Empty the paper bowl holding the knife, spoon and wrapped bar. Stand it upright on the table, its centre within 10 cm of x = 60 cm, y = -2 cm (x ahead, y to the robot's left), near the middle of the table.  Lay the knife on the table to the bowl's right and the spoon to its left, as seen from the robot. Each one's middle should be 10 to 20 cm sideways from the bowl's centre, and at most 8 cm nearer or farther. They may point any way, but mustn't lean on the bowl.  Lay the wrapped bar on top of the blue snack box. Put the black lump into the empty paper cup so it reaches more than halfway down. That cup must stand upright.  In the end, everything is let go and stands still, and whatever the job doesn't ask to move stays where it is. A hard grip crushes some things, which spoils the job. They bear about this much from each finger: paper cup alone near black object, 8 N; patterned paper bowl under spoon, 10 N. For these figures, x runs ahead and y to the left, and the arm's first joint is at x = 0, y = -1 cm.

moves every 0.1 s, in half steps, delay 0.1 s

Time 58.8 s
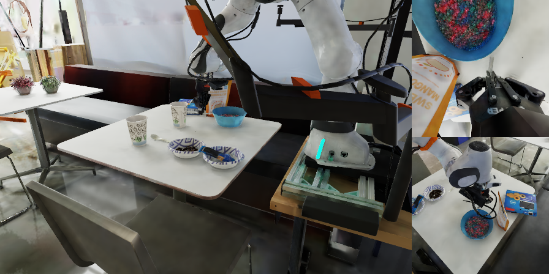C522 R494601580493600505450500414011e559464506

R486546505
R486542505
R486542505
R486542505
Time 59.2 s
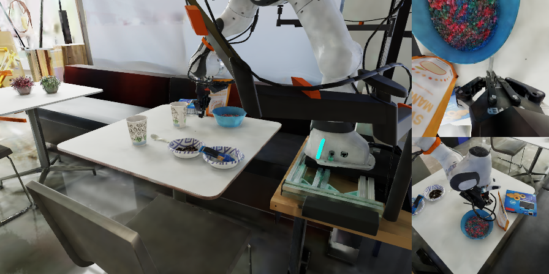C522 R494605580493600505450500414011e558466507

R486542505
R486536505
R486530505
R486526505
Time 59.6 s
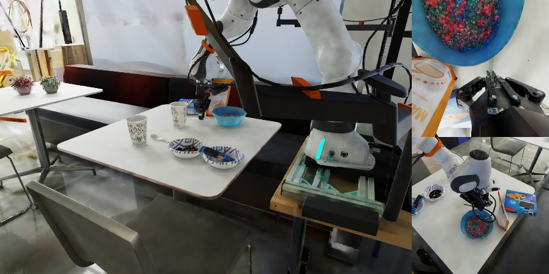C522 R494607579493600505450500414011e557468508

R486524505
R488520505
R492516503
R496508504
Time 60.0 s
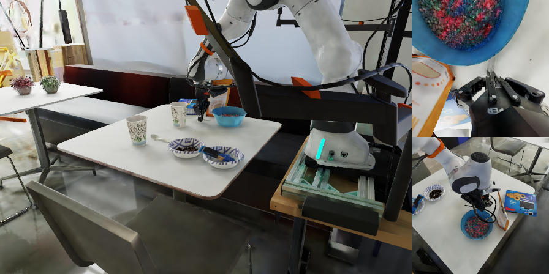C522 R493610580492600504450500413011e556470509

hold
hold
R500496498
R502496496
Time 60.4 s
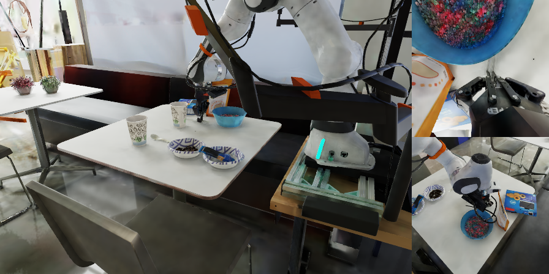C522 R492611581492600504451500413011e555471509

R502496496
R502496496
R502496496
R502496496
R502496496
R502496496
R502496496
R502496496
R502496496
R504498496
R504500496
R504500496
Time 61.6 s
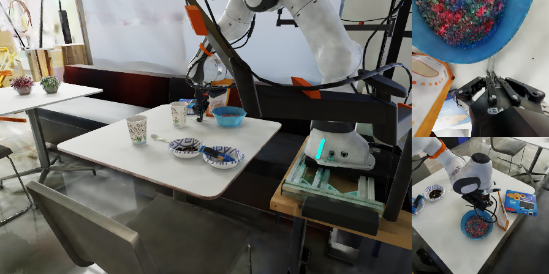C522 R492610580491600504451500413011e555471509

hold
hold
hold
hold
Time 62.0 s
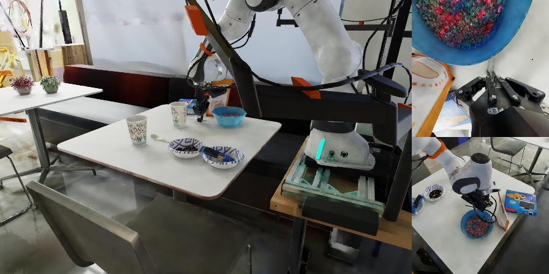C522 R492610580492600504451499413011e555470509

hold
R500500500500500498514
R500500500500500498511
R500500500500500498511
hold
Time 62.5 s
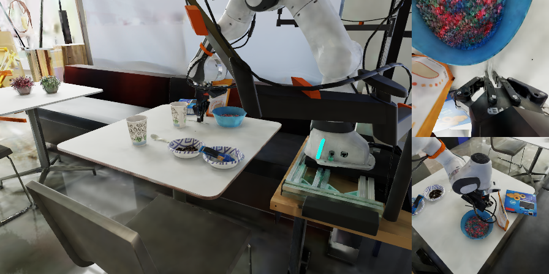C522 R492610580492600504451499413021e556470509

hold
hold
hold
hold
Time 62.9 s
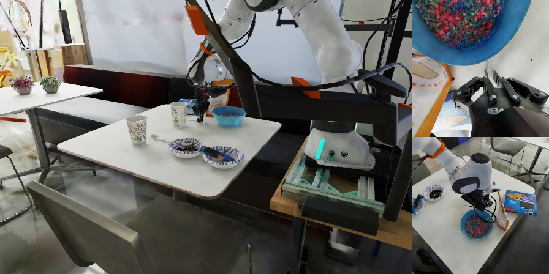C522 R492610580492600504451499413022e555470509

hold
R502500504
R502500504
R500500504
R500466504502500500500
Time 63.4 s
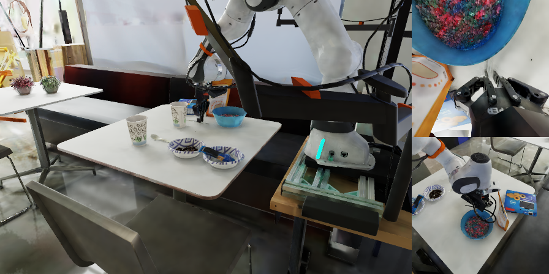C522 R492610580492600504451499413022e556470508

R500432502
R509390485502496502500
R519362467502494504500
R546370429500492504540
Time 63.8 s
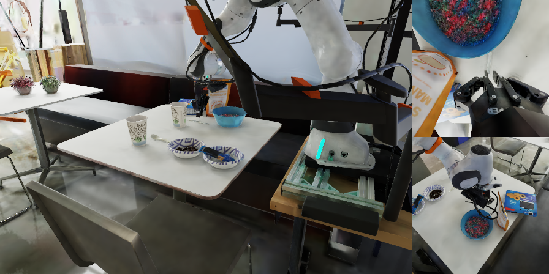C522 R492601581492600505451501413022e559466506

R568386399500492504540
R577428384500494504538
R577462384500494504529
R573484391502496504519
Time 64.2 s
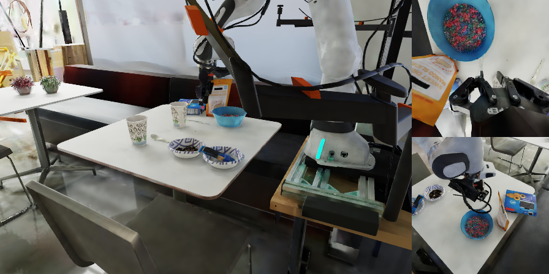C522 R498585570490599504454499411049e570453497

R556494422504496504509
R546498425506496504500
R540496423506496506500
R539496413506496506500
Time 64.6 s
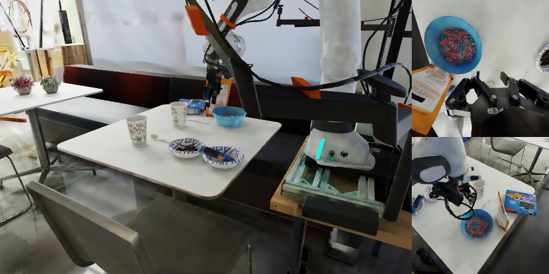C522 R506584557490599504456499410064e578447491

R532494426506496506500
R528492424506496506500
R524492418506496506500
R523492408504496506500
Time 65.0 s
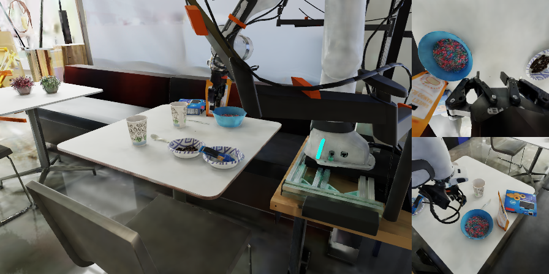C522 R511584546490599504458499409064e584443486

R518494423503496508500
R514492421503496508500
R512492419505496508500
R511492409505496508500
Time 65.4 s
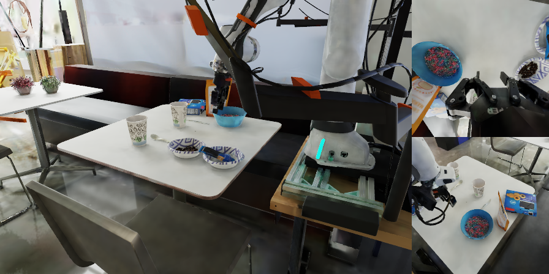C522 R513584534489599504459499409064e590441482

R508492424506496506500
R506492422504496506500
R502492420503496508500
R501494410503496508500
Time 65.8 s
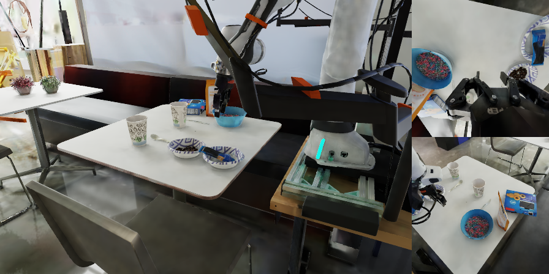C522 R514584521488599504461499408064e595440478

R502494426505496508500
R502494424505496508500
R500492422503496508500
R499492412503496508500
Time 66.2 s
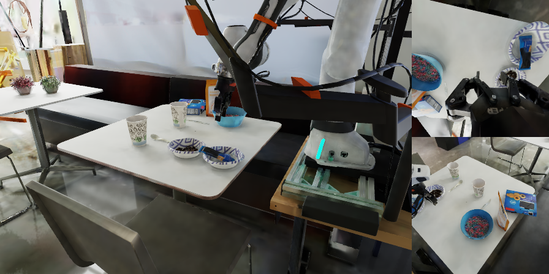C522 R515584509487599505463500407064e598439475

R498492428503496508500
R500494426503496508500
R500496422504496506500
R499496412504496506500
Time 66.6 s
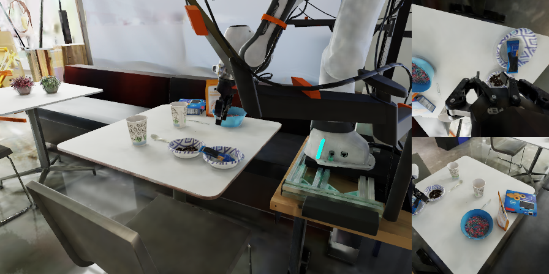C522 R515584497486599505465499406064e601439472

R498496428503496508500
R500502428503496508500
R500506428503496508500
R500510426503496508500
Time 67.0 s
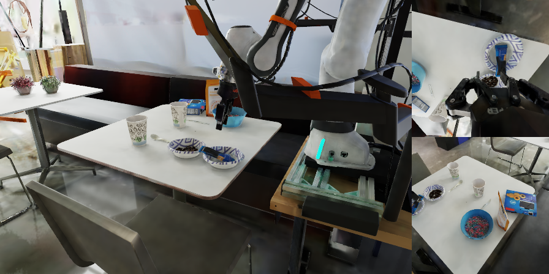C522 R515584485485599505466500406064e603438469

R497510430504496506500
R498508454502498506500
R496516468502498506500
R496522478500498506500
